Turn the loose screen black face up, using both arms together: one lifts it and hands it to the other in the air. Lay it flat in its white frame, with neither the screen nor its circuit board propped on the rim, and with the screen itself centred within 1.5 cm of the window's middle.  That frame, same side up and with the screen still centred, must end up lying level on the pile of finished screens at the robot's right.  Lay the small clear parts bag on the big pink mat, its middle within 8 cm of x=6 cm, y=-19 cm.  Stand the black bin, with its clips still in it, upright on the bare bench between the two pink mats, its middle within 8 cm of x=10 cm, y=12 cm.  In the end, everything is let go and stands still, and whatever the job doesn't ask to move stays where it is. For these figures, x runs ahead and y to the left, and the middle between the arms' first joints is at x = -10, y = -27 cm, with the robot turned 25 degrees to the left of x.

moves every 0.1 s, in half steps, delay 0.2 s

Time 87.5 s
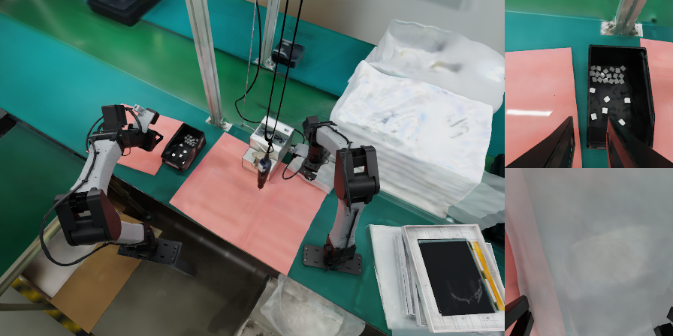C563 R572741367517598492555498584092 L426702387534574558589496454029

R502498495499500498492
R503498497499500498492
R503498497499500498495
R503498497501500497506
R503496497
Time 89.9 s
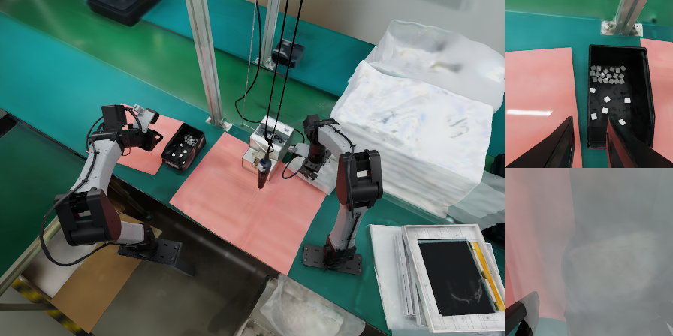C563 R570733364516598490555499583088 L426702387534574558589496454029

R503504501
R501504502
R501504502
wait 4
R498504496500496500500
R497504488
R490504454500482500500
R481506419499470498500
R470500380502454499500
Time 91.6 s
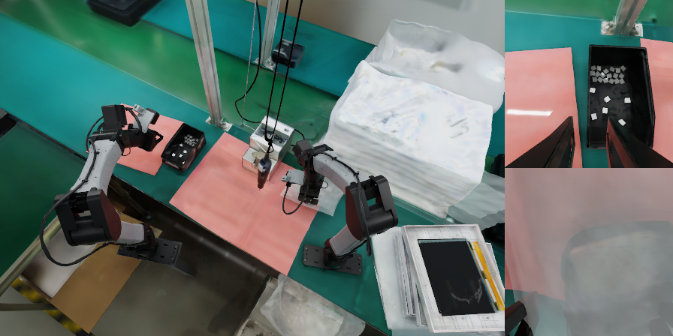C563 R563733332520598498520498598088 L426702387534574558589496454029

R422502392500448500500
R410502403497460499500
R390502433497480499500
R374498457496496500500
R356498482498510501500
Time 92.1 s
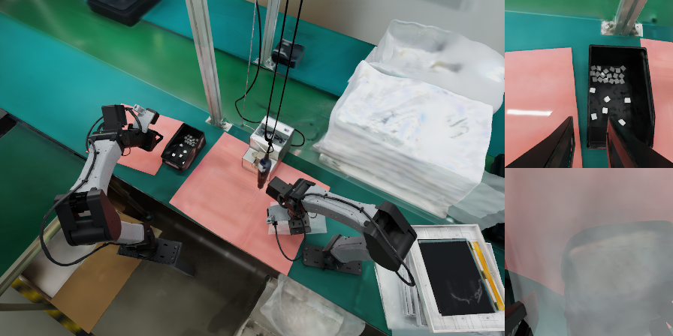C563 R548733314519598508482496598088 L426702387534574558589496454029

R351500491497518503500
R358508503497524503500
R366512510496528502500
R384514533496530500500
R398514547495532498500
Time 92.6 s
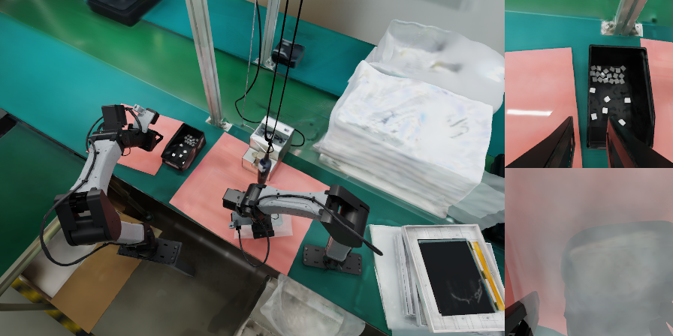C563 R515733315518598508488494599088 L426702387534574558589496454029

R434516545494528496500
R466518538493524494500
R499524518492516492500
R510530504492510492500
R510530494493504494500
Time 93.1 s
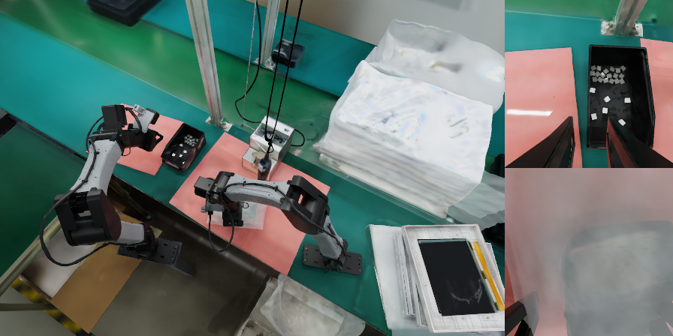C563 R498736325517598507503493600088 L426702387534574558589496454029

R510530492492502497500
R508528492495502498500
R508524492495502498500
R508522494495502498500
R508520494495502498500
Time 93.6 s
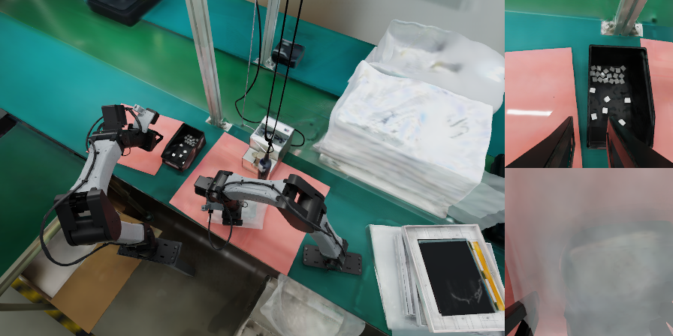C563 R498738325518598506504494600088 L426702387534574558589496454029

R508520494494502496514
R510520494494502496512
R508518494494502496508
R507514495
R503508497
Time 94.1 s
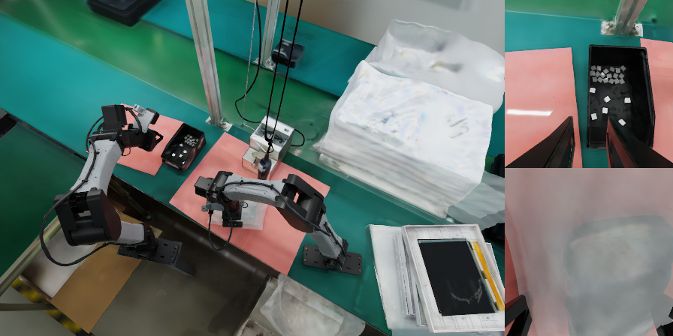C563 R499739324519598504504495600098 L426702387534574558589496454029

hold
R500494500
R498486501
R500462500
R500438500
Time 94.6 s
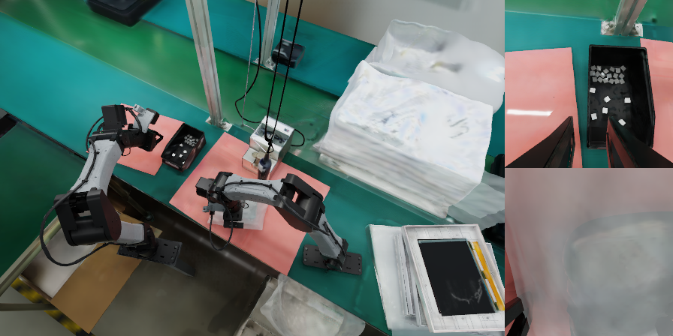C563 R499740324520598503504496600098 L426702387534574558589496454029

R505408491
R512388482
R526376468
R534368456
R528388458
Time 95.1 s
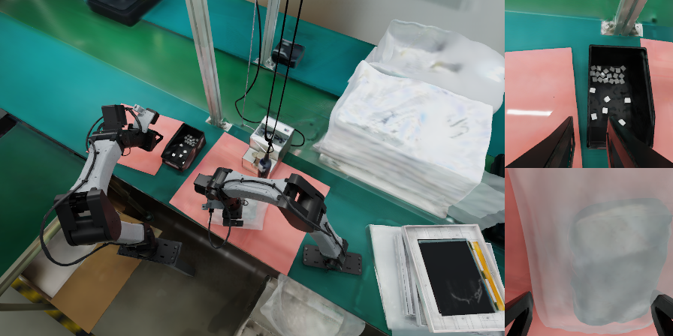C563 R500731323521598502506497600098 L426702387534574558589496454029

R521414463
R514444477
R509462485
R504466490
R501466491502498506500
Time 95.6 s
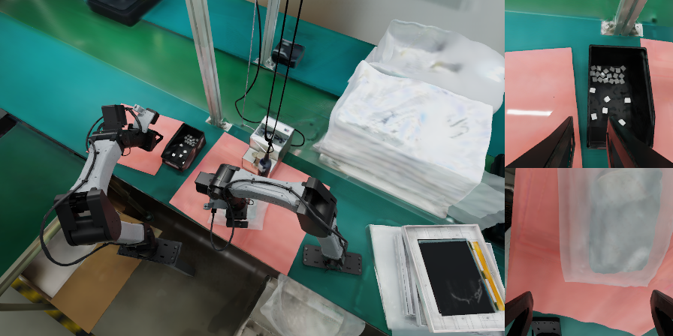C563 R504720319522597501506497600098 L426702387534574558589496454029

R499468492503498507500
R499468492503498507500
R498470494503498507500
R498478496
R497490499
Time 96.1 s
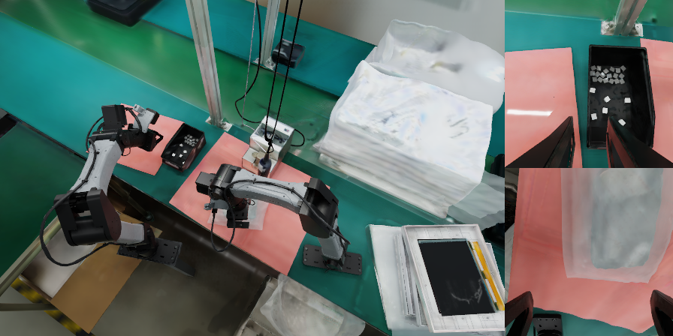C563 R504717318520598502506497600098 L426702387534574558589496454029

hold
hold
hold
hold
hold
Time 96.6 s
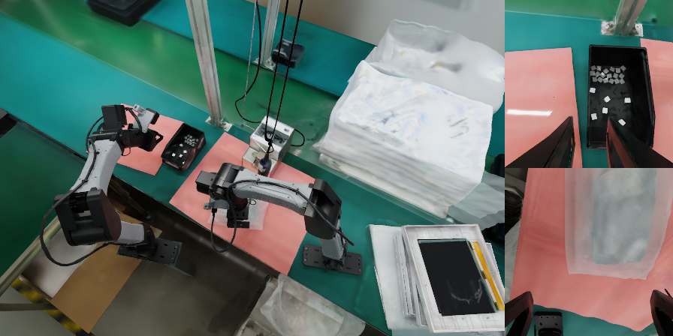C563 R504715318519598503505496600098 L426702387534574558589496454029

hold
hold
hold
hold
hold
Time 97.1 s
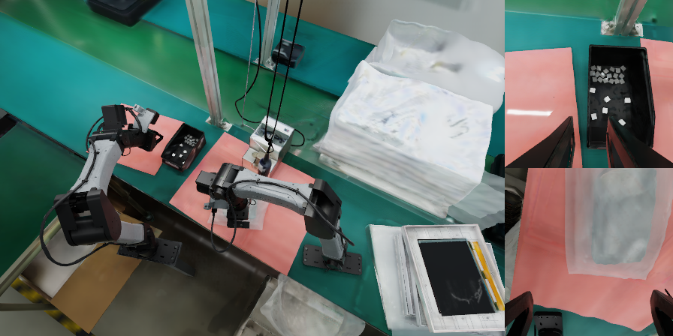C563 R504715318519598503505496600098 L426702387534574558589496454029

hold
hold
hold
hold
hold
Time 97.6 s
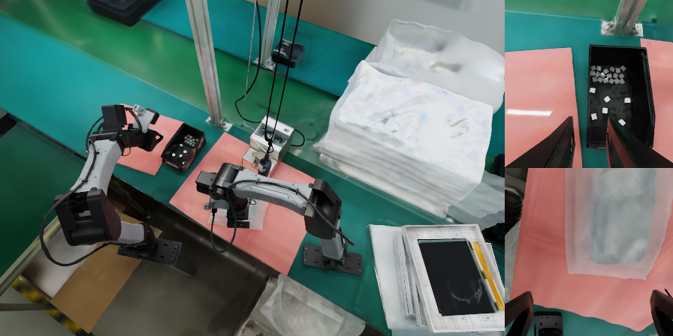C563 R504715318519598503505496600098 L426702387534574558589496454029

done
